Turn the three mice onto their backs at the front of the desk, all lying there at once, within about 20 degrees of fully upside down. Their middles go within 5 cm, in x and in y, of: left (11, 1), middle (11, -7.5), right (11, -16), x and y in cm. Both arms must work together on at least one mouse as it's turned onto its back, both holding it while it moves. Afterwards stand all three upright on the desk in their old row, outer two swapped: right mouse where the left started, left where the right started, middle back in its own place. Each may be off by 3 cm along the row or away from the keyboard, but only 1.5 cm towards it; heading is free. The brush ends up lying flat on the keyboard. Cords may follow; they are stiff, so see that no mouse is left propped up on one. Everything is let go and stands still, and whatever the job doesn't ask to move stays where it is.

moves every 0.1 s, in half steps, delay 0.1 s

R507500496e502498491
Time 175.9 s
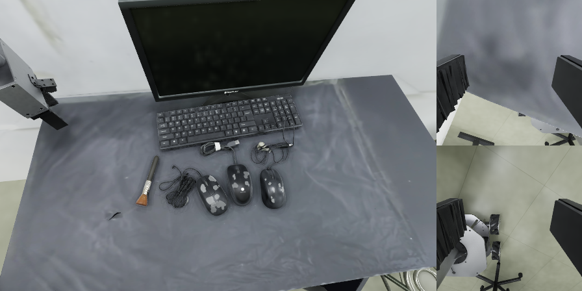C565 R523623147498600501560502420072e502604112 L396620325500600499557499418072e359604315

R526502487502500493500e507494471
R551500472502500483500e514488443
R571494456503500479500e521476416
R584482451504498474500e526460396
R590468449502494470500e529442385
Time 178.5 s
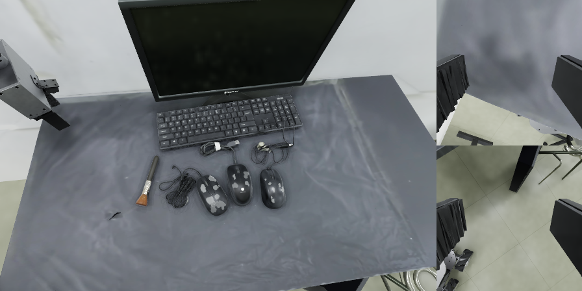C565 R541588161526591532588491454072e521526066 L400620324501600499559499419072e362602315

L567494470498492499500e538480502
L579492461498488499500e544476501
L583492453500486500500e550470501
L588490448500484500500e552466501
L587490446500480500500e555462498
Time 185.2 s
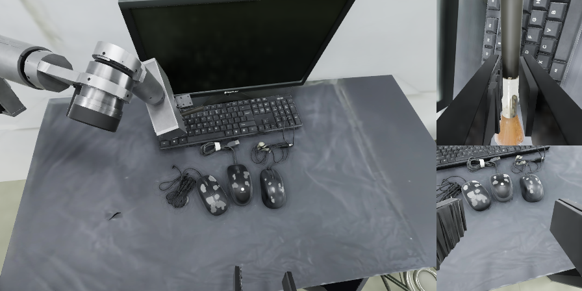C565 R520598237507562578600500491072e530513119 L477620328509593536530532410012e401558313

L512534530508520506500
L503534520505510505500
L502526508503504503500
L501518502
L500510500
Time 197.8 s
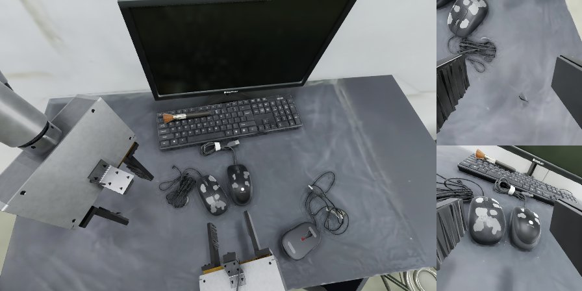C565 R507618261476534591593481531072e530557129 L465594267526595484465494407071e399557318

R486530518477494539500
R490516509488496518500
R497500505
hold
hold
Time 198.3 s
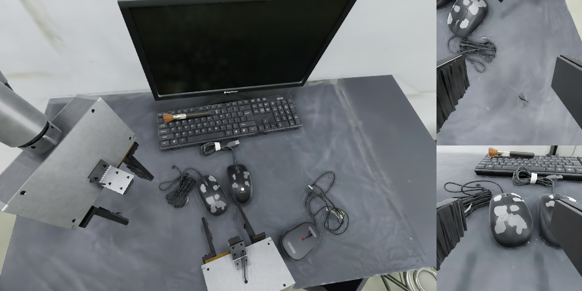C565 R505622263467538587594501535072e527553140 L465594267526595484465494407071e399557318

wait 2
R494510510500498500500
R489518521500496500500
R487524530500494500500
R484528535500492500500
R485528531500494500500
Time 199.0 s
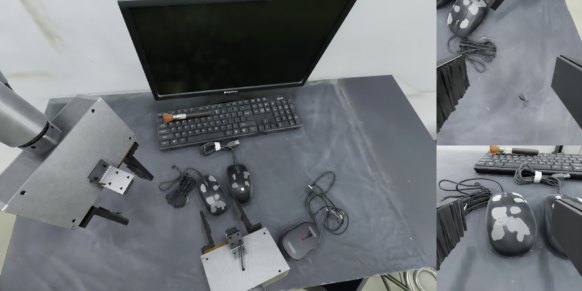C565 R503627269463538585592501539072e523557145 L465594267526595484465494407071e399557318

R488526526500496500500
R492524519
R495522514
R498518509
R500516506
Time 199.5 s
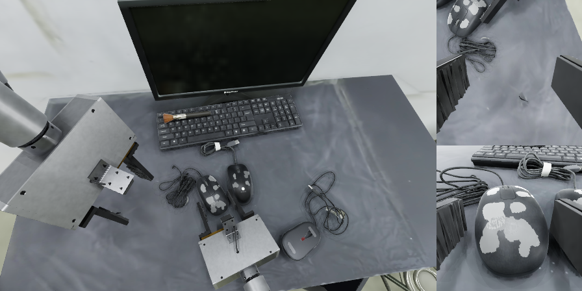C565 R501632274462538584591501541072e518562152 L465594267526595484465494407071e399557318

R501508504
hold
hold
hold
R500500500500500500495
R500500500500500500495
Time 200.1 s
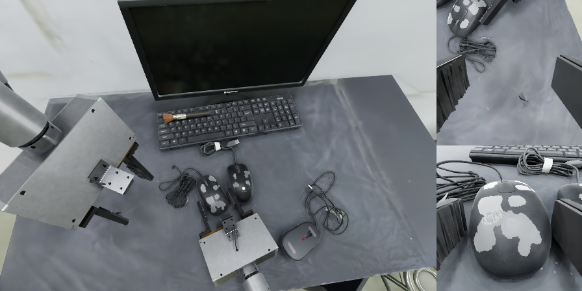C565 R501634274462538584591501541068e516563154 L465594267526595484465494407071e399557318

R500500500500500500493
R500500500500500500493
R500500500500500500493
R500500500500500500493
R500500500500500500493
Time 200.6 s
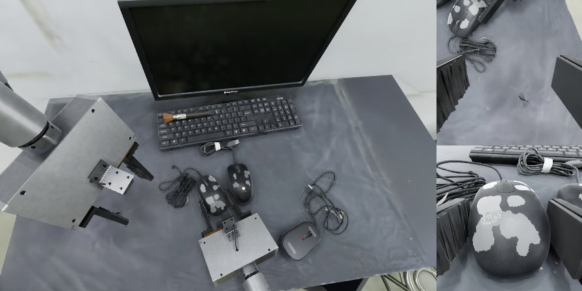C565 R501634274462538584591501541061e516563154 L465594267526595484465494407071e399557318

R500500500500500500495
R500500500500500500506
R499482496504496499500 L502500501
R498462492507494496500 L502500501498500501500
R501442481517486485500 L513504501493502496500
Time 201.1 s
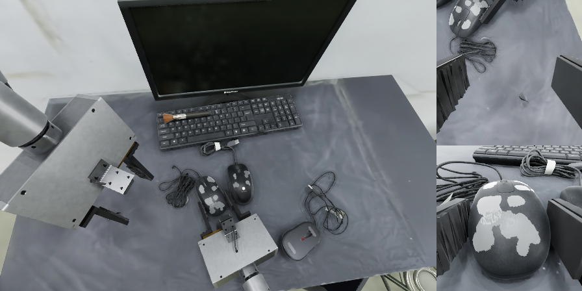C565 R501631273460536584590498543061e518563151 L465594267526595484465494407071e398558319

R501428471529478476500 L523506502488502493500
R502432462542474464500 L537510507479500491500
R500438454550468456500 L550514508472500489500
R502458454552470453500 L554518510465502493500
R504472460558474452500 L558518509460504496500
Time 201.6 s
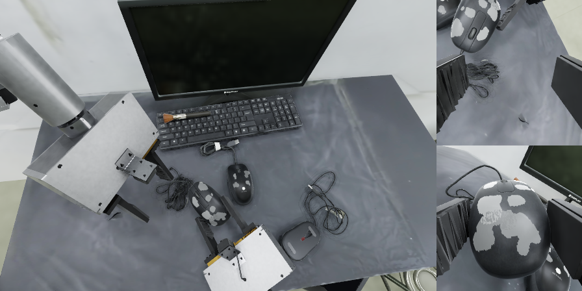C565 R500612263446518583565446554061e523563142 L477596268533587463461477411071e396562320

R501484467551480458500 L558516509461504500500
R501492473542486462500 L556514510460504504500
R502498485522494482500 L547510506465504507500
L538506504473506507500
L523502500485502504500
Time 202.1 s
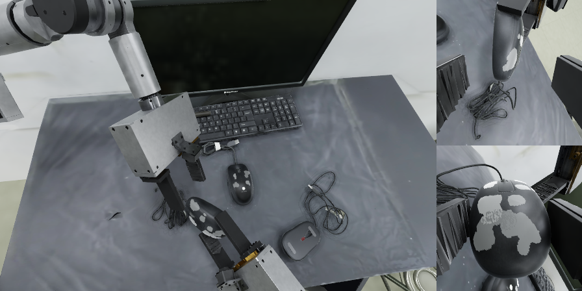C565 R500610257440508580541418539061e523568140 L489600271529572437459450424071e398564316

L508498498
hold
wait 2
L506512490
L509522479
L510530468500502500495
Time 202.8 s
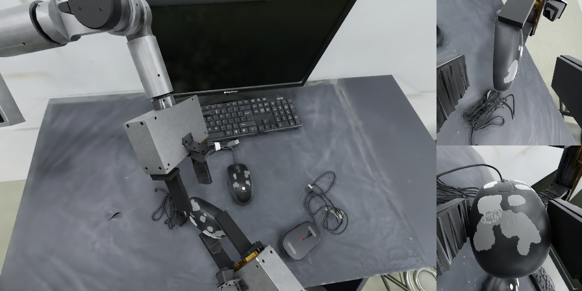C565 R500610257440508580541418539061e522568140 L492601269528569433459446427071e402562312

L514536465500502500495
L512534468500500500493
L511530470500500500493
L507522480500500500493
L505514486500500500493
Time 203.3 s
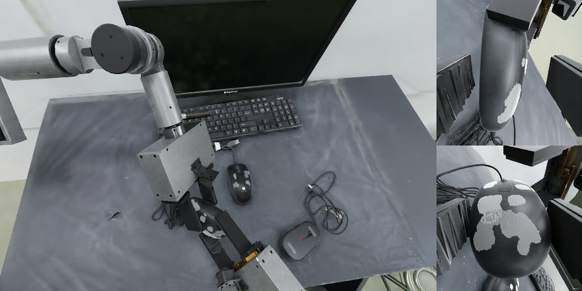C565 R500610257440508580541418539061e522568140 L495609260528569433458446427060e404565306

L502508493501500502495
hold
hold
hold
hold
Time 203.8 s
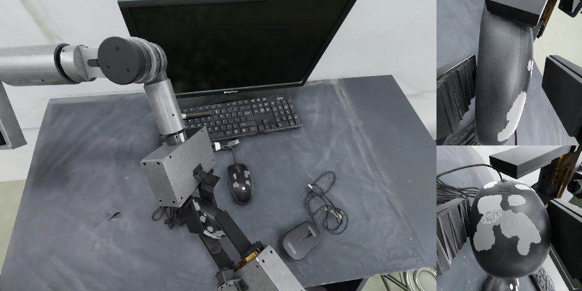C565 R500610257440508580541418539061e522568140 L496611259527569433459445427054e404565305

L500500500500500500495
L500500500500500500495
L500500500500500500493
L500500500500500500493
L500500500500500500493
L500500500500500500493
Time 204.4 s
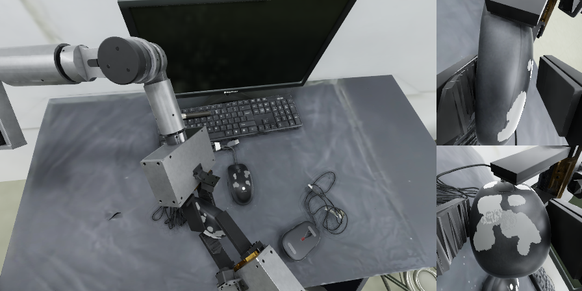C565 R500610257440508580541418539061e522568140 L496611259527569433459445427041e404565305

L500500500500500500493
L500500500500500500493
L500498500500500500493
L500500500500500500493
L500500500500500500495
